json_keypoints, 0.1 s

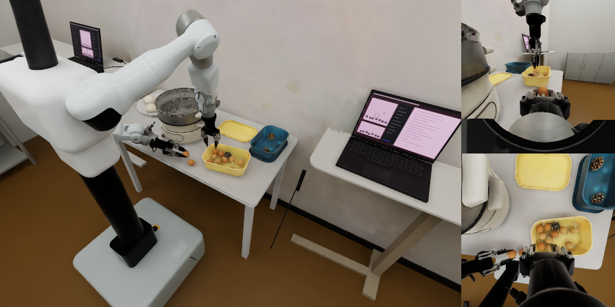R 455 -231 116, 0 -1 -100, 17 -99 1, 51. L 375 -112 57, 34 -89 -30, -93 -36 0, 36. Camera -252 -836 913, 61 42 -68, 57 -82 0
{"right": {"points": [454.6, -230.3, 235.6, 448.7, -196.0, 115.4, 460.5, -266.0, 115.8]}, "left": {"points": [334.1, -5.2, 92.6, 349.2, -122.2, 57.0, 401.5, -102.1, 57.3]}}

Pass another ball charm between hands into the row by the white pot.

{"right": {"points": [466.9, -250.8, 229.3, 464.7, -215.5, 109.2, 470.7, -286.4, 109.4]}, "left": {"points": [332.5, -2.2, 76.6, 351.7, -117.0, 40.1, 392.9, -101.7, 40.2]}}
